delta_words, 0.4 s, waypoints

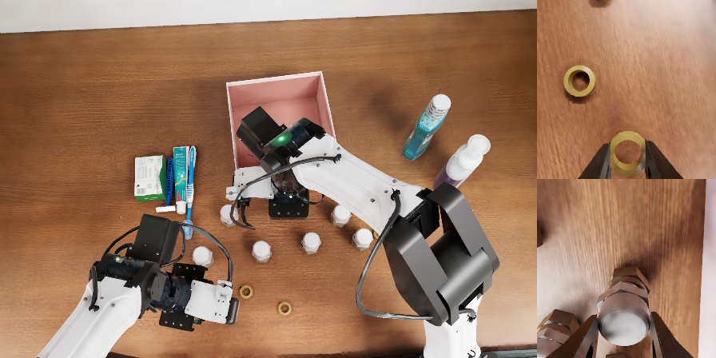R 16 835 287, 1 100 0, 1 0 100, 31. L -114 855 110, 49 87 -5, -19 4 -98, 20. Camera 894, -2 93 37, 100 2 0

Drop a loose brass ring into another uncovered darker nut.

R right 5 up 9 near 3 cw 7 close 11 L left 2 up 24 near 4 tipnear 3 ccw 20 close 11
